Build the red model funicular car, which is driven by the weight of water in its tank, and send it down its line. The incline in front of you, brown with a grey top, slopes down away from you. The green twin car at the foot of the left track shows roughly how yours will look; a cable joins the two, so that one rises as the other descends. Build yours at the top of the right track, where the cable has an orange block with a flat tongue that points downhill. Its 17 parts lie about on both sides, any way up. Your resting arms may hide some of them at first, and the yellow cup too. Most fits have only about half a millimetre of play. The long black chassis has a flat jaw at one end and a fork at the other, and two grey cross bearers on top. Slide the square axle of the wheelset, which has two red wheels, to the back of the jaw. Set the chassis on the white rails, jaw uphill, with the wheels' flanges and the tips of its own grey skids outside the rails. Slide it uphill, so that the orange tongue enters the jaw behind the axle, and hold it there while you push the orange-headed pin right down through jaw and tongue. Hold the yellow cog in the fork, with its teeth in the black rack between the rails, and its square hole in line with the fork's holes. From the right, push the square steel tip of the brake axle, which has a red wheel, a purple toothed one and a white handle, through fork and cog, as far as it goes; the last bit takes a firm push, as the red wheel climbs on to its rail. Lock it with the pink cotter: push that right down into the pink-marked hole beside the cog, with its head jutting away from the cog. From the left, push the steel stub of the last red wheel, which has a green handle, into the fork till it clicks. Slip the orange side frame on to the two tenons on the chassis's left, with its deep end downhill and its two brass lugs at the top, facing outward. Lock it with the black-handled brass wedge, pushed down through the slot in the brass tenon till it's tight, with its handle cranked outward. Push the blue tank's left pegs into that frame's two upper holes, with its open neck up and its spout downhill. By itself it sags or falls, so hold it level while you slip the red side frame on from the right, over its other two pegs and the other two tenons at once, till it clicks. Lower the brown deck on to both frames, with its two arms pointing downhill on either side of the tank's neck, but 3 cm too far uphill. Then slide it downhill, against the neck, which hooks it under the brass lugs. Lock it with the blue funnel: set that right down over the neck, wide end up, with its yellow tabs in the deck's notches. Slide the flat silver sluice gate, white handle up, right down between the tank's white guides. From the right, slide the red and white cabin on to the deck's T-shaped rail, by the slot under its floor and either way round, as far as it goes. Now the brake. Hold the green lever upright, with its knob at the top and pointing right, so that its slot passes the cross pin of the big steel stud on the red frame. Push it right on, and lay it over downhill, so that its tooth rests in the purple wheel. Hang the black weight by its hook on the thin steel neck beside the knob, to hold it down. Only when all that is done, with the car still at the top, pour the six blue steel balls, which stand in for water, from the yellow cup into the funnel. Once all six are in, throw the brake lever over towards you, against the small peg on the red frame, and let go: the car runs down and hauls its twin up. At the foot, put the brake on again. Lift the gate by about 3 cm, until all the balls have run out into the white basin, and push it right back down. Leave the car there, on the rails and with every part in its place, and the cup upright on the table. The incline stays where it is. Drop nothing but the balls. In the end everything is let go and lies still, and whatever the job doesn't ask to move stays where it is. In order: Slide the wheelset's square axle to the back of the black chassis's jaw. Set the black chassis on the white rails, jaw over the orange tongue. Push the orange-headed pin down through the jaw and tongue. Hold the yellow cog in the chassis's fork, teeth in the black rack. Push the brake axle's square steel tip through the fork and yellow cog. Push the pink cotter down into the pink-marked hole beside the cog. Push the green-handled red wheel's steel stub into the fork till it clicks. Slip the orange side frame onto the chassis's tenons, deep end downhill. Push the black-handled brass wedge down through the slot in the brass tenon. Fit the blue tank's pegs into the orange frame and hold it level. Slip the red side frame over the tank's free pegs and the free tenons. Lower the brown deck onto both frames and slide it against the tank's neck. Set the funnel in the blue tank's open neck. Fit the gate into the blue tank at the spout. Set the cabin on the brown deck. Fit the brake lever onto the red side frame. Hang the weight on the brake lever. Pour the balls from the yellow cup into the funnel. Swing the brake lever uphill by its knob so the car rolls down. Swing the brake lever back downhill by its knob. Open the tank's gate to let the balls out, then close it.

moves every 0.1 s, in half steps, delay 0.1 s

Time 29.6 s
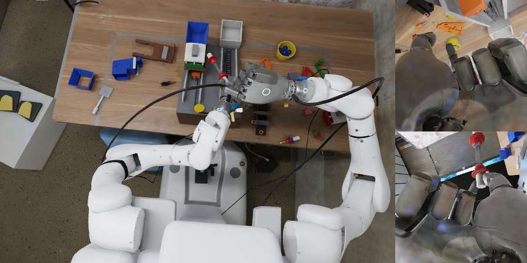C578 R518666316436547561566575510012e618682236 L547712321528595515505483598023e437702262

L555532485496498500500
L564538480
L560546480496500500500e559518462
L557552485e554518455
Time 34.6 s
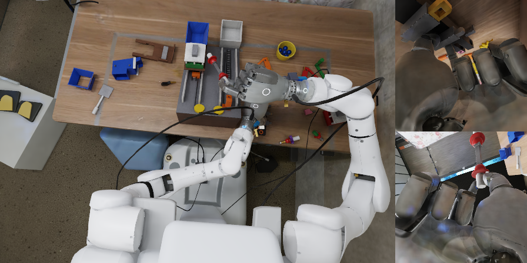C578 R518666316436547561566575510012e618682236 L570753317527595513502486599012e460709242

L498502500500500502491
L498488500
L500472500
L500460502
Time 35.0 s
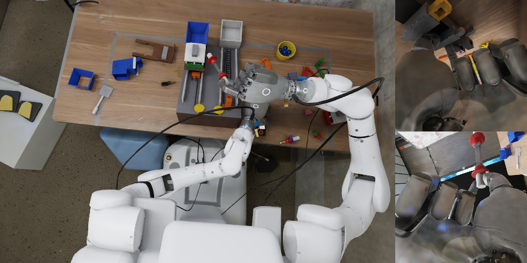C578 R518666316436547561566575510012e618682236 L569753317526596512502487599012e460709242

L503450506
L503462508
L503478506
L501490506
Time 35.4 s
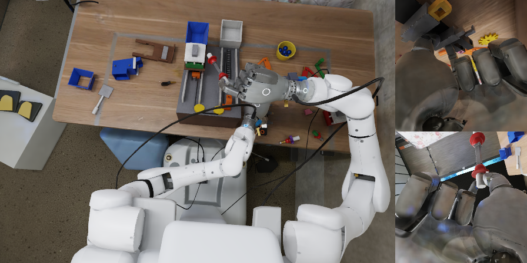C578 R518666316436547561566575510012e618682235 L569748316526596511502488599012e460709244

L501490506
L503490506
L503490506
L501490506
L501490506
L503490506
L503490506
L501490506
L503490506
L503490506
R516498502487500509492 L503490506
R531496507476500520492 L503490506
R542500514470500523492 L503490506
R544500516468500523492 L500490504
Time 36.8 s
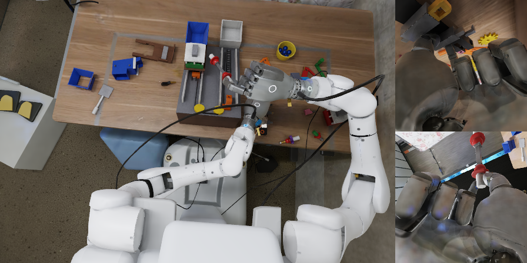C578 R521665316432547555558581503012e618682235 L569747317526596512502487599012e460709244

R542500514468502523492 L500492502
R542502514470502523492 L500496502
R541506512470500521492e513484491
R541504512468500523492e517478492
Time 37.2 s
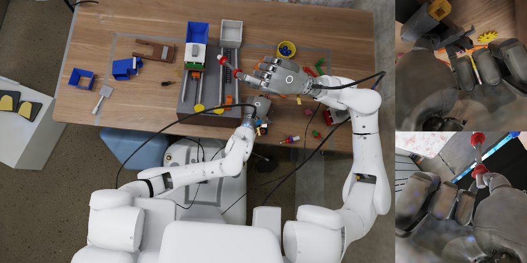C578 R529663318423546545544589485012e618682234 L570746317526596513502487599012e460709244

R540506514468502523492
R538508515468502521492
R539510512468500521492
R539508510470500523492
